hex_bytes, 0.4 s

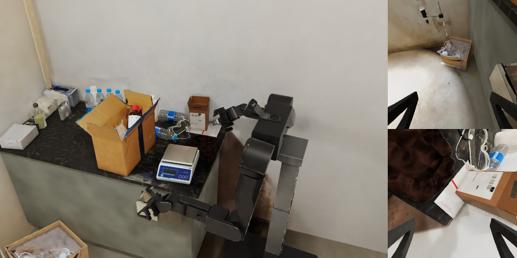R 146 1144 1732, -45 73 51, -41 -68 61, 99. L -241 1277 1182, -82 52 24, 37 16 92, 99. Base. Camera 1301, 0 56 83, 100 0 0

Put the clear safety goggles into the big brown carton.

8008008008008008000258008008008008008000268FD814829
